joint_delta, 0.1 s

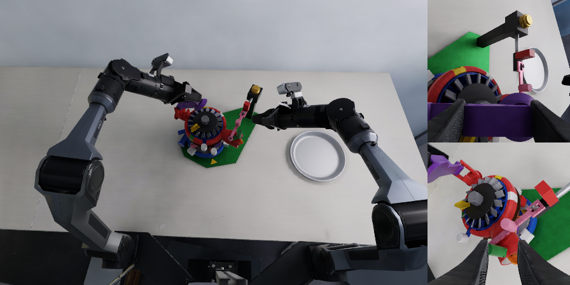R joints 4 94 -67 59 53 -46, 358 -89 243, 29 74 -61, 51 -65 -56, 26. L joints -5 106 -88 -50 66 26, 409 114 258, 21 -71 -67, -32 -69 64, 56. Camera -17 24 871, 42 2 -91, 5 -100 0

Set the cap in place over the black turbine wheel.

R500500500500500500501 L503503503500497506488
